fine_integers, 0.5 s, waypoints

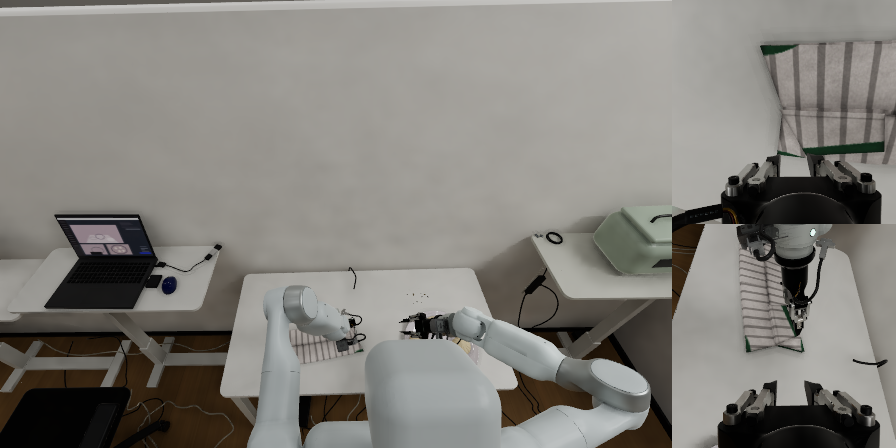R 480 -160 213, 35 57 -74, 91 -1 42, 31. L 579 35 59, 48 -18 -86, -11 96 -27, 30. Camera -82 76 1356, 70 0 -72, -2 -100 -2
48006,-15969,21346,-18673,-21222,-10712,3089,57909,3510,5851,-2426,26224,-3207,2999

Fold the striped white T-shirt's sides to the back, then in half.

48009,-15977,21346,-18664,-21214,-10724,3183,59214,1306,4593,21,26682,-2199,3142
